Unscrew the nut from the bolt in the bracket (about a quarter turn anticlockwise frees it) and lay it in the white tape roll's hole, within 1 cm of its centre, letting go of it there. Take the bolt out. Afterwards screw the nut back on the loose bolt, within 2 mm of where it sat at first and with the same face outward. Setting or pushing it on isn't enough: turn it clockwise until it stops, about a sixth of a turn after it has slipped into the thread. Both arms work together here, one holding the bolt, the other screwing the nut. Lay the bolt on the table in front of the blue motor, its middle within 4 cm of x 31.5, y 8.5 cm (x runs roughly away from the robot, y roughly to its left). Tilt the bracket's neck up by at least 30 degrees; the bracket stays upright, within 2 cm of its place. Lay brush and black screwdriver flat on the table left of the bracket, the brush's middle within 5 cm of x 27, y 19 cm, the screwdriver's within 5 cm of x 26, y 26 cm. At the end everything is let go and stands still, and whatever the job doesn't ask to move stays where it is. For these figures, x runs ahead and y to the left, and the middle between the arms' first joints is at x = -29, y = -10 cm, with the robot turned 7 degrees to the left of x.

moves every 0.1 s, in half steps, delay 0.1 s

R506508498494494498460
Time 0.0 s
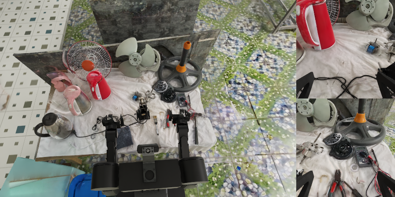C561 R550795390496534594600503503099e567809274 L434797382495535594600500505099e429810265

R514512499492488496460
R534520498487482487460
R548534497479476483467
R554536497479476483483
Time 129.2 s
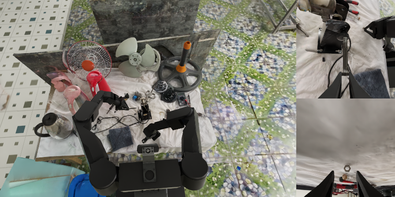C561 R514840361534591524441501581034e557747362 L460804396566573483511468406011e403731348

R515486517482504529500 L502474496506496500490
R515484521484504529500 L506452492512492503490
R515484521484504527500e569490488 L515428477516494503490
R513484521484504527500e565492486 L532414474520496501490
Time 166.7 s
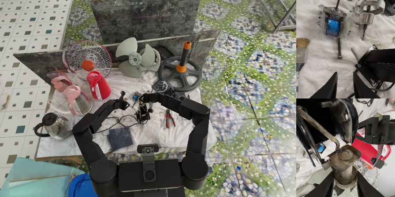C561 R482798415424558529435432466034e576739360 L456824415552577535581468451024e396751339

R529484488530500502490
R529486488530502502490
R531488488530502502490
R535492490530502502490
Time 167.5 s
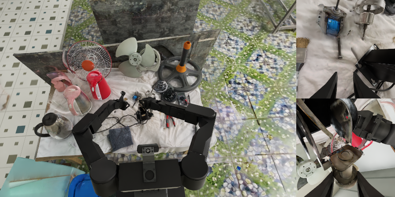C561 R482792409420535549440447440034e584742356 L456824415552578535581468451024e396751339

R534508504504504496529e523504487
R530504506500504498520e521504489
R521490509
R519476515
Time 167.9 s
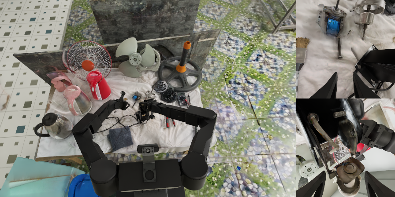C561 R484797407421538548438449440060e585743355 L456824415552578535581468451024e396751339

R521474517504504502500
R527478510
R528476500
R531474488
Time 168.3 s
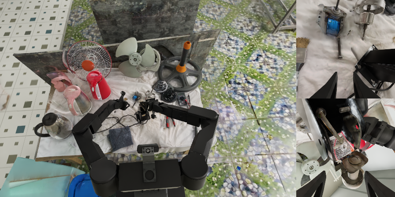C561 R488795408422538550438449441060e588743354 L456824415552578535581468451024e396751339

R529474484
R527476488
R521478489
R515482491
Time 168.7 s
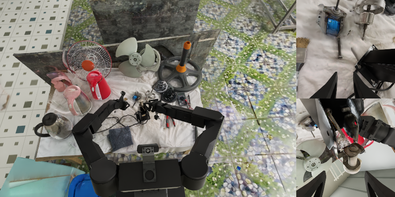C561 R493792404422538550438449440060e594740351 L456824415552578535581468451024e396751339

R514484493
R514484497
R514484497
R514486497
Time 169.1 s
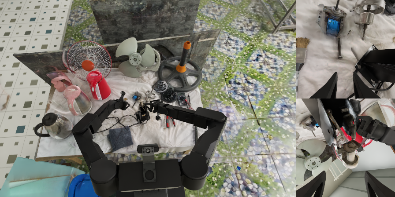C561 R496791402422537550438449440060e597739350 L456824415552578535581468451024e396751339

R512486497
R510490499
R506490502
R502492502
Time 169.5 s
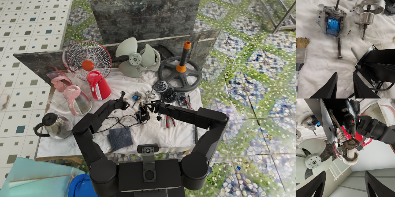C561 R497790402422537550438449440060e598739349 L456824415552578535581468451024e396751339

R502492502
R502492504
R502492504
R504494504
hold
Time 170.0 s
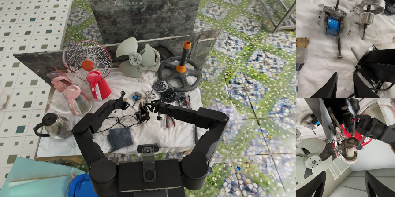C561 R497789402422537550438450440060e598738349 L456824415552578535581468451024e396751339

hold
hold
hold
hold
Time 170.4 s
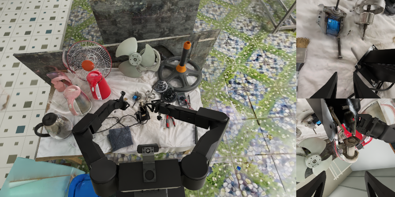C561 R497789402422537550438450440060e599738349 L456824415552578535581468451024e396751339

hold
hold
hold
hold
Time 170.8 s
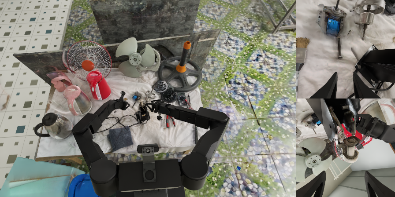C561 R497789402422537550438450440060e599738349 L456824415552578535581468451024e396751339

hold
hold
hold
hold
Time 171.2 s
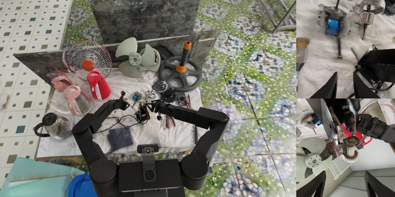C561 R497789402422537550438450440060e599738349 L456824415552578535581468451024e396751339

hold
hold
hold
hold
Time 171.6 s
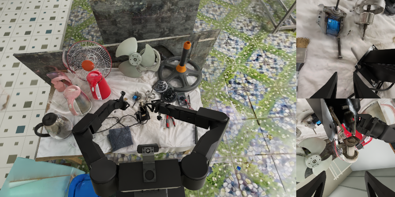C561 R497789402422537550438449440060e599738349 L456824415552578535581468451024e396751339

done
